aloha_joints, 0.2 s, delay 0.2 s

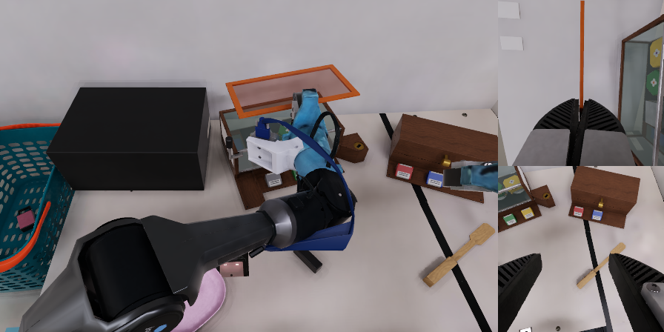R joints -14 51 -59 1 67 -2, 229 -335 390, 58 -11 -81, -17 -98 1, 80. L joints -63 127 -97 -81 -61 -29, 444 -105 364, 100 -2 -9, -9 -5 -99, 3. Camera -15 15 752, 63 -4 -77, -6 -100 0
[-1.096, 2.213, -1.701, -1.422, -1.069, -0.510, 0.04, -0.249, 0.884, -1.032, 0.021, 1.170, -0.043, 0.83]

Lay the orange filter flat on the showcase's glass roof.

[-1.105, 2.346, -1.706, -1.433, -1.100, -0.609, 0.00, -0.249, 0.884, -1.032, 0.021, 1.170, -0.043, 0.83]
